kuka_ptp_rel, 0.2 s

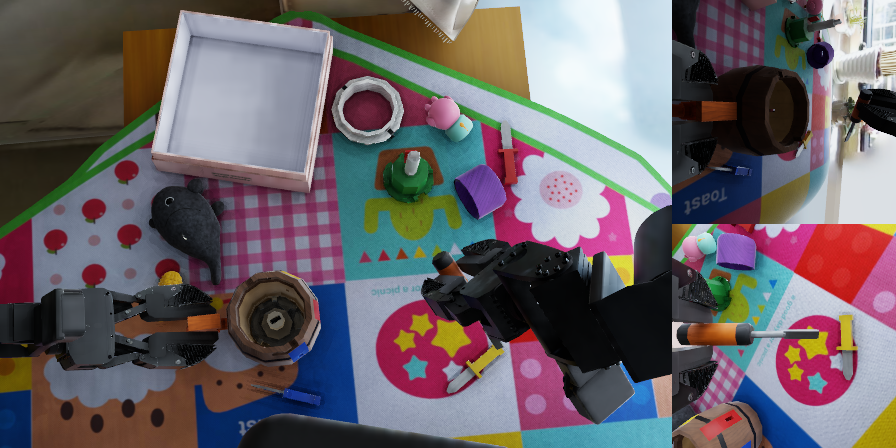R joints -70 -66 95 -135 70 -36 49, 308 -123 147, 31 26 -91, -55 83 5, 20. L joints -2 57 -36 -90 22 -18 -55, 288 153 67, 2 -88 -47, -100 -2 0, 16. Camera 144 16 1115, 23 -2 -97, -9 -100 0

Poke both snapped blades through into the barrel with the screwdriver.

R: PTP_REL {A1 -0.73, A2 1.80, A3 0.79, A4 4.43, A5 -3.09, A6 -3.54, A7 0.38}
R: GRIP(0.0)
L: GRIP(0.0)
